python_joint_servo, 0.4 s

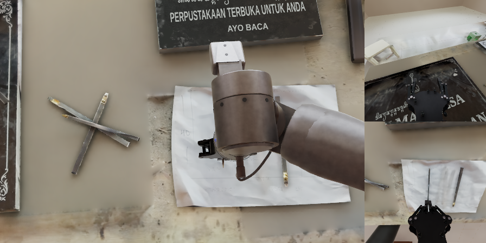R joints 83 71 -111 -124 147 30 -66, 269 -256 44, -1 0 -100, -3 -100 0, 3. L joints 7 20 -20 -117 3 54 -41, 475 342 138, 80 -20 -57, -26 -96 -2, 70. Camera 150 -172 757, 24 -3 -97, -6 -100 1
right.servo_j([1.450, 1.240, -1.940, -2.158, 2.570, 0.527, -1.152])
right.gripper.move(0.003)
left.servo_j([0.123, 0.351, -0.346, -2.044, 0.055, 0.938, -0.713])
left.gripper.move(0.070)

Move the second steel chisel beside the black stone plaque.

right.servo_j([1.454, 1.243, -1.935, -2.156, 2.570, 0.533, -1.150])
right.gripper.move(0.000)
